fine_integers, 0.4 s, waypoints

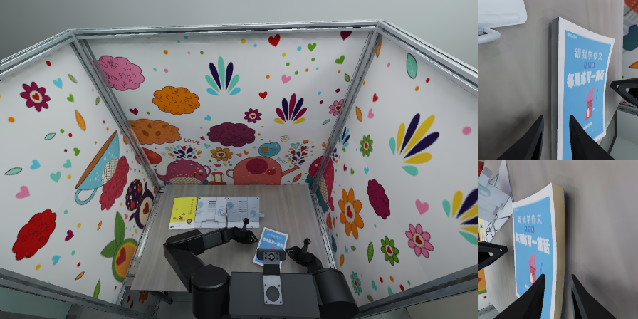R 278 -161 44, 50 54 -67, -22 -67 -71, 28. L 343 35 42, 2 -74 -67, -24 -66 72, 26. Camera -127 73 1254, 68 4 -73, 3 -100 -3
27828,-16115,4431,-23091,5295,-5170,2754,34271,3521,4203,22982,-2687,1402,2629

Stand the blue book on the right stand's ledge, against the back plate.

28062,-13712,2705,-22942,5501,-4955,2840,33882,1564,2414,22925,-2720,1344,2608
